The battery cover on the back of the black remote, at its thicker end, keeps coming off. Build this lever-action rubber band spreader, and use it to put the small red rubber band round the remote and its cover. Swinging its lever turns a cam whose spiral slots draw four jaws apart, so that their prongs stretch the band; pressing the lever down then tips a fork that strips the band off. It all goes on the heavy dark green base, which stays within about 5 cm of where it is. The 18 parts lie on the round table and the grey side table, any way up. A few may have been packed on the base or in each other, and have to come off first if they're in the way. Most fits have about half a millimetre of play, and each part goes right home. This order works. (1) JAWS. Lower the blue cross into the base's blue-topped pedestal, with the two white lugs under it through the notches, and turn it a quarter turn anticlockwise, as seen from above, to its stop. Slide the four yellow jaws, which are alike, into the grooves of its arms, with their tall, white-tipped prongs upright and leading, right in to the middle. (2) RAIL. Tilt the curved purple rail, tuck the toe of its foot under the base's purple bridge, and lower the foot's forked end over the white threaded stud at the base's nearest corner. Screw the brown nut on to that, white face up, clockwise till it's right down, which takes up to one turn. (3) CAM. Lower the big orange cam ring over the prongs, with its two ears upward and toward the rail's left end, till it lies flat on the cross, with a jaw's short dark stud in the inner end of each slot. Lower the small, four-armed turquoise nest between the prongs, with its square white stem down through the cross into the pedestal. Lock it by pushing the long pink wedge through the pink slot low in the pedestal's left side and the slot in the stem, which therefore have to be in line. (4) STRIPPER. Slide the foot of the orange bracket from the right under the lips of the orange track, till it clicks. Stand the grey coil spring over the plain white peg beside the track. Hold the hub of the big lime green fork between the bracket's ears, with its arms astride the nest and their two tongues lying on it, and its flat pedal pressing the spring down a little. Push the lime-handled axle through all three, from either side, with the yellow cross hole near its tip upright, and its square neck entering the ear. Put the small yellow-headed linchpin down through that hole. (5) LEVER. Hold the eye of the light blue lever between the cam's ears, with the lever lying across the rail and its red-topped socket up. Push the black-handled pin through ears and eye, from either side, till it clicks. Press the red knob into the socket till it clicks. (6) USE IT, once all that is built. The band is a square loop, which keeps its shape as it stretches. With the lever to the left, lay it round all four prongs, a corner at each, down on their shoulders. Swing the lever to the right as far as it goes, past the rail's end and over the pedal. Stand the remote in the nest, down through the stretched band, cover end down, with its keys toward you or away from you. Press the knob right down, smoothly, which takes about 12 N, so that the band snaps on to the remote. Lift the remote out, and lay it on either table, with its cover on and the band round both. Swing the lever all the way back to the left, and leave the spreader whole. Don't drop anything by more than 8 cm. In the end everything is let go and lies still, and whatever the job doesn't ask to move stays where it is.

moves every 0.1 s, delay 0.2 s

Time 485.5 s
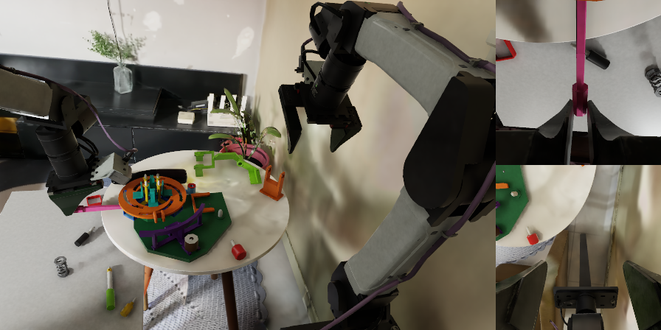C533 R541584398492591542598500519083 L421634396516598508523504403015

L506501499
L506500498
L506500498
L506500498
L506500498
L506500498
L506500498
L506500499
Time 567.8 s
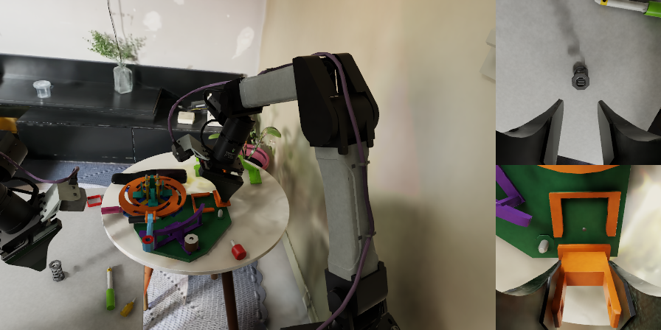C533 R499630415466594493476498597046 L420637365543587524545502411038

R500503500
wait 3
R501501500
R501503499
R501504499
R501505499
R500505499
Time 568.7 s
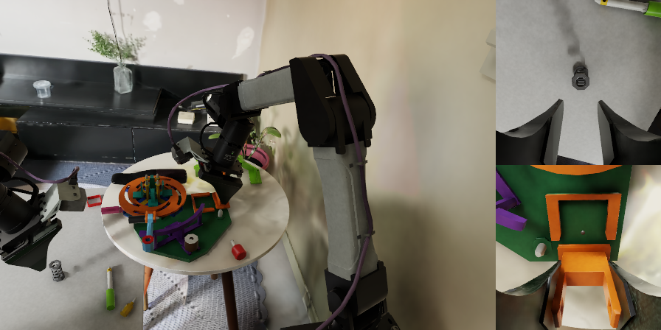C533 R499632415467594493476499597046 L420637365543587524545502411038

R500505500
R500504500
R500502500
R500502499
R500502499
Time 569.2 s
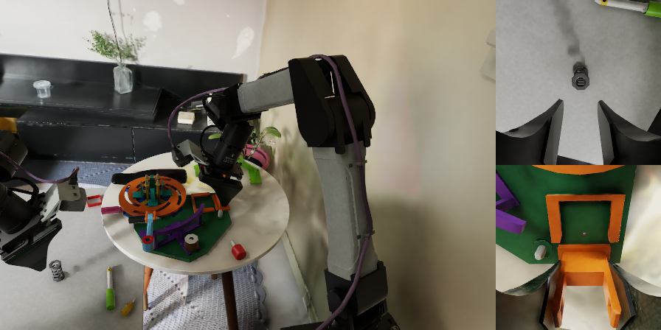C533 R499634415467594493476499597046 L420637365543587524545502411038

R501502499
R501502498
R501502498
R501502498
R501502499
R501502498
R501502498
R501502499
R501502499
R500502499
R499502499
R498502499
R498502499
R497502500
R495502499
R494502499
R493502499
R491502498
R490502498
R490502498
R490502498
R490502498
R490502498
R490502498
R490502498
R490502498
R490502498
R490502498
R490502498
R490502498
R490502498
R490502498
R491502498
R492501498
R492501499
R492501499
R491500498
R490500498
R489500498
R487500498
R487500497
R488500498
R488500498
R489500498
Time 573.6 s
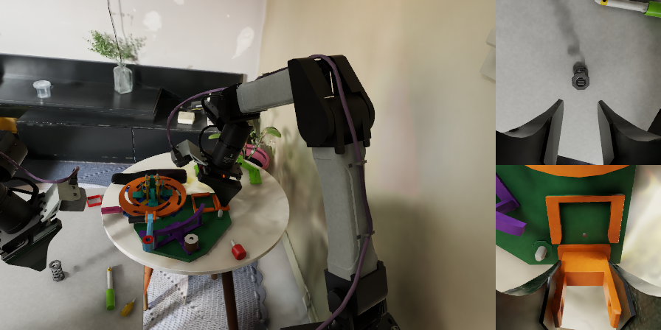C533 R498634415467594493476499597046 L420637365543587524545502411038

R490500499
R492500499
R493500500
R494500500
R496500499
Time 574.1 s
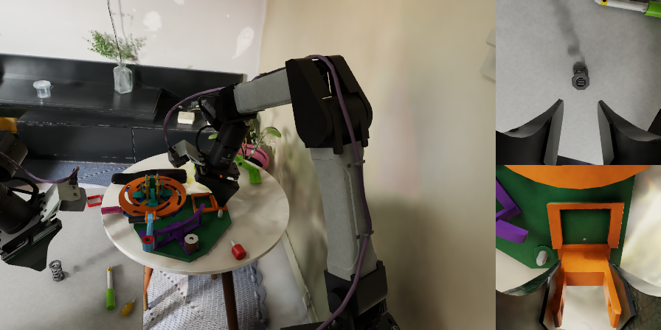C533 R497634415468594493476499597046 L420637365543587524545502411038

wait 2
R497500499
R494500499
R492500498
R491500497
R490500497
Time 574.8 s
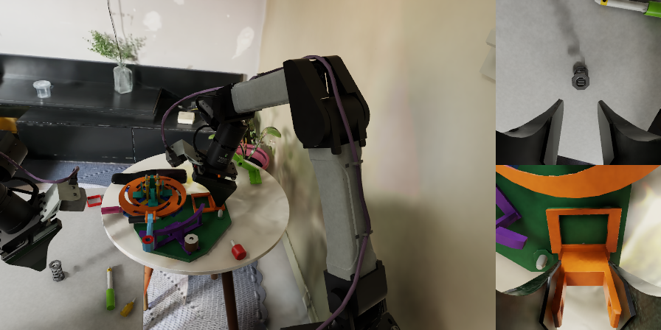C533 R496634414468594493477500597046 L420637365543587524545502411038

R493500498
R494500499
R495500499
R496500500
R499500500
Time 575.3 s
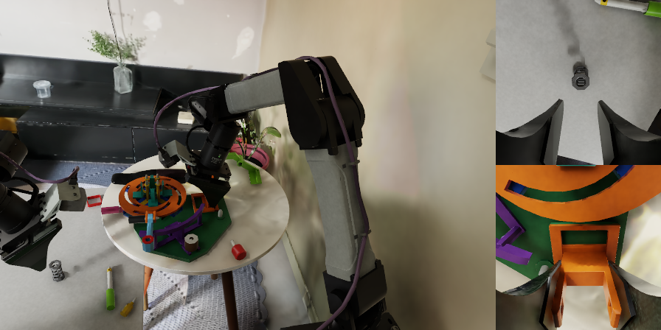C533 R492634414467594492476499597046 L420637365543587524545502411038

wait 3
R499500500
R497500499
R494500499
R492500498
R492500498
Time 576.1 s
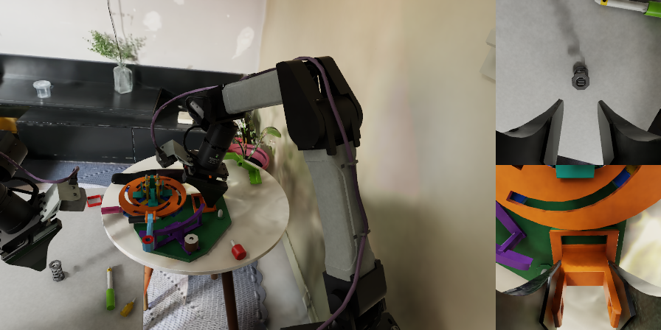C533 R491634413467594492476500597046 L420637365543587524545502411038

R493499499
R494499499
R495499499
R494499499
R492499498
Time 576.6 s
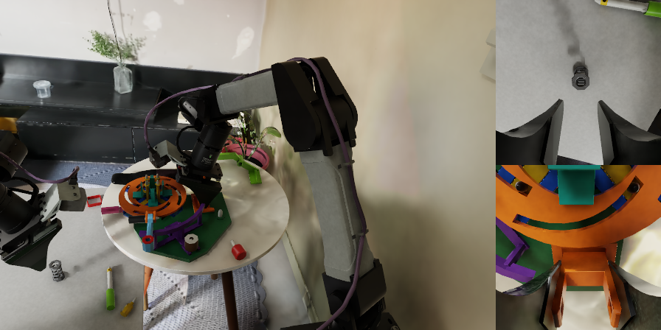C533 R487634412467594492476500597046 L420637365543587524545502411038

R492499498
R492499499
R492499499
R492499499
R492499499
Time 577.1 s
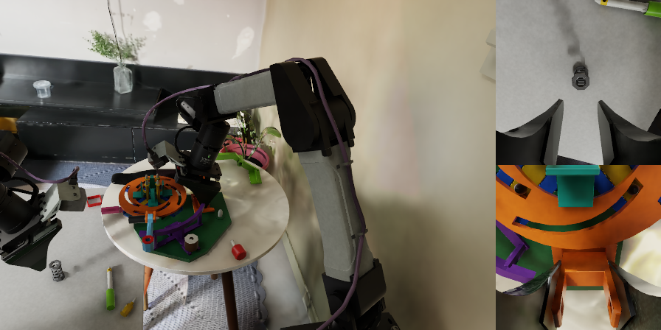C533 R487634412469595493476500597046 L420637365543587524545502411038

R492499499
R492499499
R492499499
R492499499
R492499499
R492499499
R492499499
R492499499
R490499498
R487499497
R487499497
R488499497
R488499498
R488499498
R488499498
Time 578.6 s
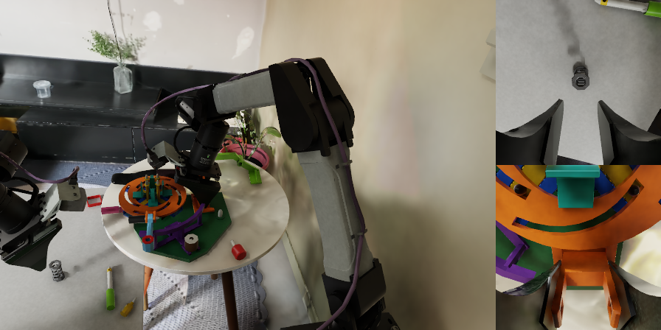C533 R487634412470595493476500597046 L420637365543587524545502411038

R488499497
R488499497499501503490
R488499498499501503490
R488499498499501503490
R488499497499501503490
R487499497500501503490
R488499498500501503490
R488499498499501503490
R491499498
R494499499500500502490
R496500499
R496500499500500501518
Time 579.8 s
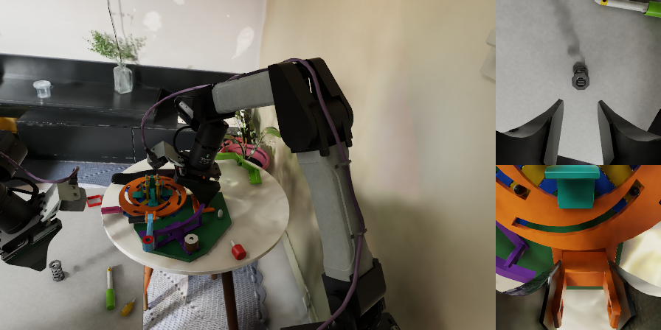C533 R487634412471595492476500597046 L420637365543587524545502411038

R495500499500500501518
R495500499500500501517
R497498503
R500498503
R501499503
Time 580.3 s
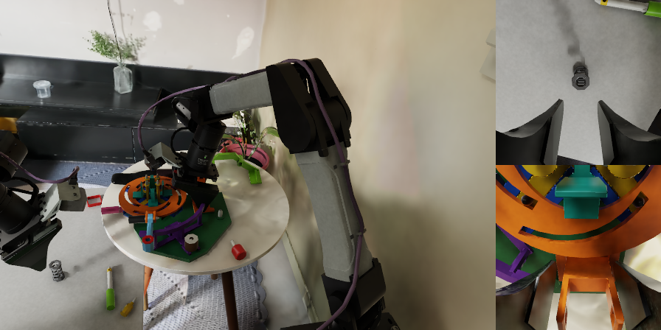C533 R486634411470595491476501597062 L420637365543587524545502411038

R501499503
R501499503
R501499503
R501499503
R502499502
R503499501
R503499500
R503498499
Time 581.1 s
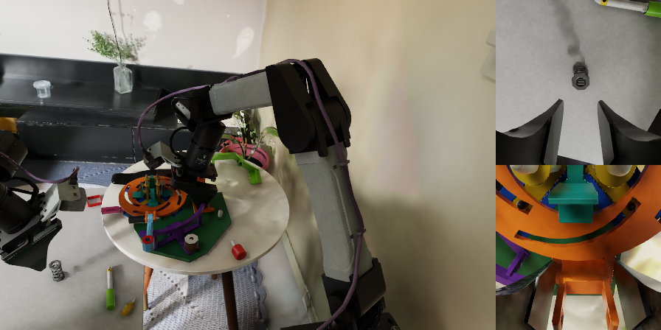C533 R485634412469595492476500597063 L420637365543587524545502411038

R502499499
R502499499
R501498499
R501498500
hold
R501499500
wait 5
L504505501
L507511503
L506511502
L507513503500501500500
L508513502
L508515501500502501500
L506512500
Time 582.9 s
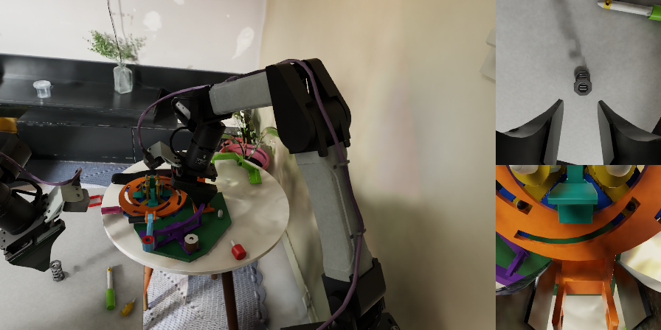C533 R485634412469595492476500597063 L421639366543587523546501411038

L505512499
L505513498
L506515498
L506516497
L504513497500501502500
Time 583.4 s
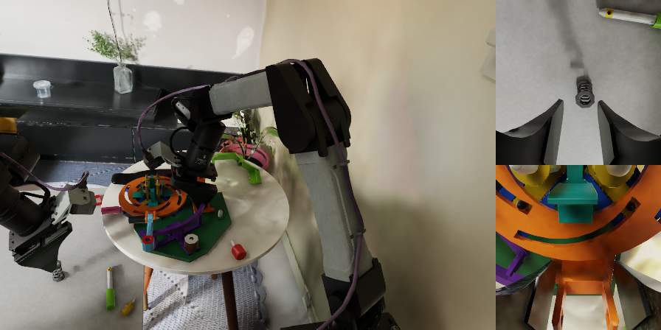C533 R485634412469595492476500597063 L423641368544587523544502410038

L502510497
L501508496
L501508495
L501508494
L501509494
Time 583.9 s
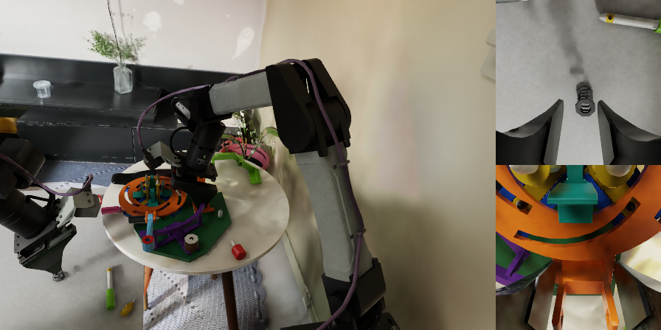C533 R485634412469595492476500597063 L424643369544587524544502410038

L500507494
L500504498
hold
hold
hold
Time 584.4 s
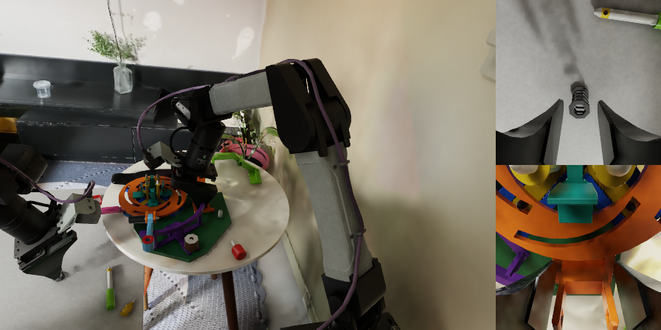C533 R485634412469595492476500597063 L424645367543587523543502410038

L500500499499500499462
L500500499499500499462
L500500499499500499479
L500500499499500499480
L500500499499500500480
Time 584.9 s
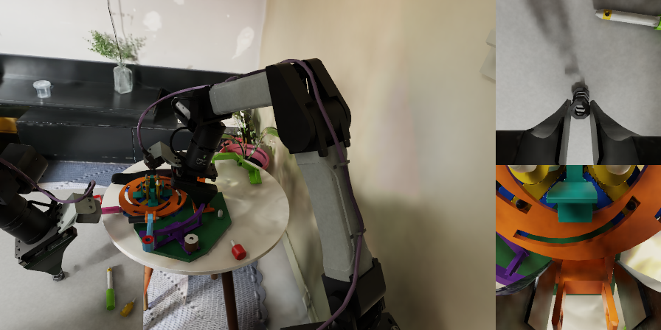C533 R485634412469595493476500597063 L424645367543587523543502410021

L500500499499500500480
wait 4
R506487502 L501484501
R512474503500501499500 L503468501
R517462505 L514451507500497500490
R517452509 L526437515502494499490
R516447513501500504500 L536433518502492500490
R516448514500500506500 L537436515500489500490
R513457517498500510500 L530445511499488501490
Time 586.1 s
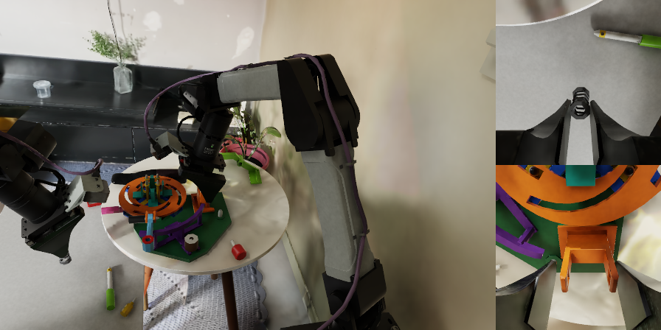C533 R490626413471595492477501597063 L430632371544587523544502410021

R508465518496500514500 L524452509499488501490
R502471518495500518500 L519458508498488502490
R496479512496499515500 L511472505498491502490
R494484514495498517464 L516478497498488502490
R493485518495498519464 L522482488498485502490
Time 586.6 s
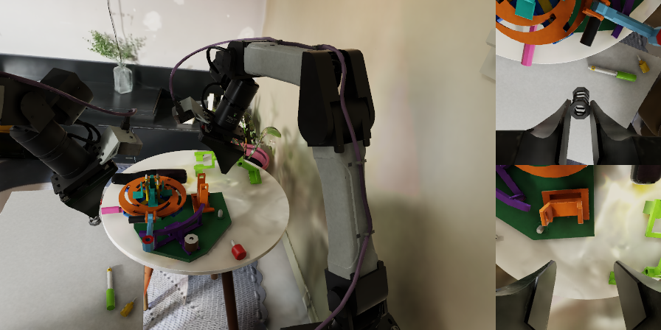C533 R498611421461592495481498598063 L444613377543586528552502414021

R493486521495499520477 L526480487499485501490
R496494524494500520500 L531479503502485500490
R495500523493499521500 L530482518504485500490
R492502523493498521500 L533487526504486500490
R492502524494498522500 L533492530504487500490
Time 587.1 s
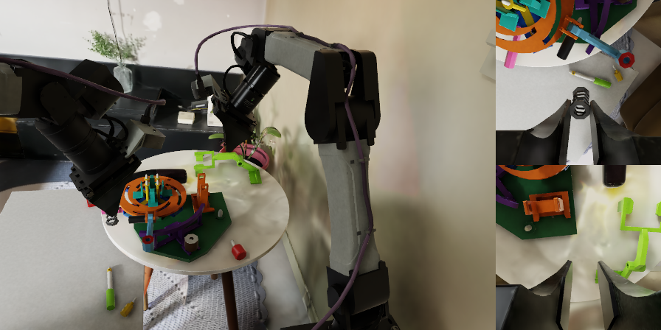C533 R500604429445583495484496599027 L454608373538588528561499421021

R493500524495499522500 L532492534504489500490
R493499523495499523500 L533489538505490499490
R492499517496498518500 L523489530505492499490
R492504518496498519500 L523492525505493500490
R492508519495499520500 L526495525504493500490
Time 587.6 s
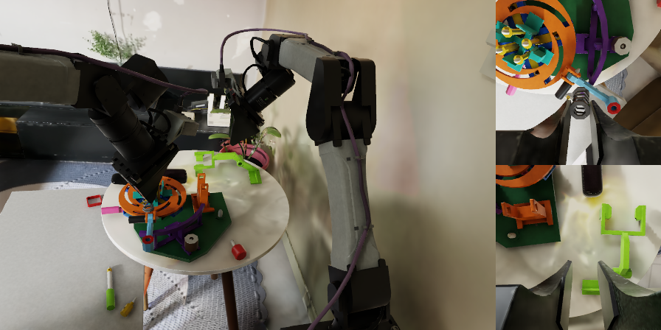C533 R502604438430571493487497599027 L468608383535588531569498428021

R494511523495500522500 L535495531504492500490
R496509520496500518500 L526496524504493500490
R496517521497500518500 L524499521503492501490
R494523524498499520500 L526500520503491501490
R494533528498500522500 L535501527504490500490
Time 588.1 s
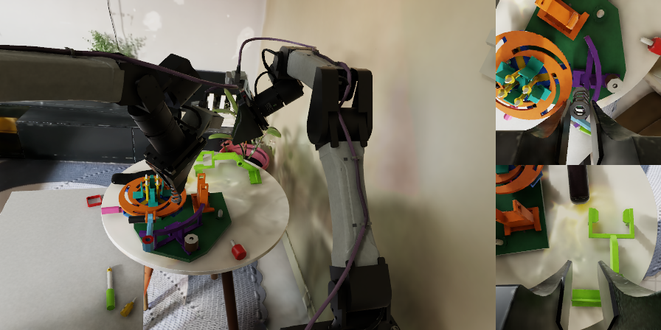C533 R504608444419559492489499599027 L479609391533588534574498433021

R495528526500500519500 L526502519504492500490
R497527527501501519500 L525505517503492501490
R495523527502500520500 L524504517503491501490
R495525528502500520500 L529502521504491500490
R497527525501500519500 L525505516503491501490
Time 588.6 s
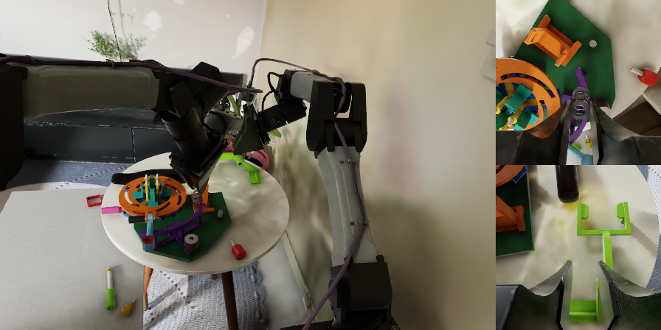C533 R505618450412546491491502600027 L490613398530588536579498438021

R497518516500500515500 L514502509503493501490
R497512509500500511500 L508504507503494501490
R496512502497500507500 L505504506503495501490
R496512500497500506500 L506506508504496501490
R496512500497500506500 L508508508504497501490
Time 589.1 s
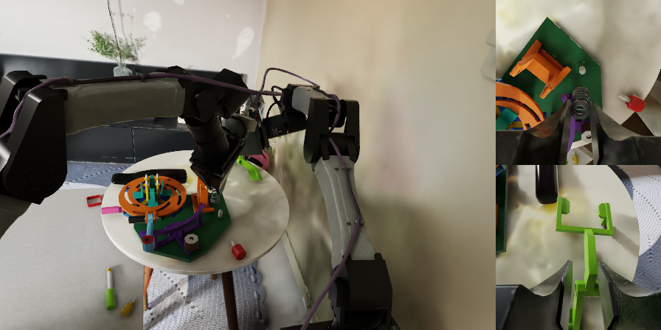C533 R506623457406534493491497600027 L498616402528588538583498444021

R496511501497500506500 L509505509505497501490
R495506503499500506500 L510502510505497500490
R496505504499500506500 L511500511506497499490
R497504503500500504500 L510500511506498499490
R498500503 L508498510506498499490
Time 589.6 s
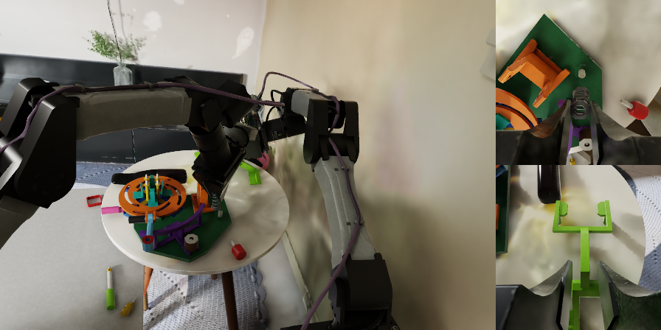C533 R505625456406532492491500600027 L499621402525589537584499445021

R500496502 L508497510506498499490
R500497501 L508495510506498498490
R500497501 L509494510507498498490
R501498501 L509494510507499498490
R501498500 L508494510507499498490
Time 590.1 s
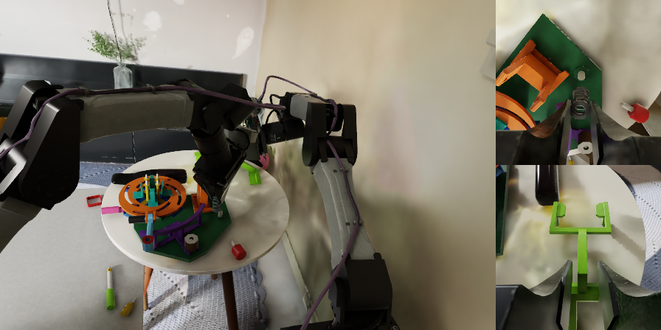C533 R504627457405529492491500600027 L499622402525590537584499446021

L507495508505499499490
L504496506504499499490
L502497504
L501498503
hold
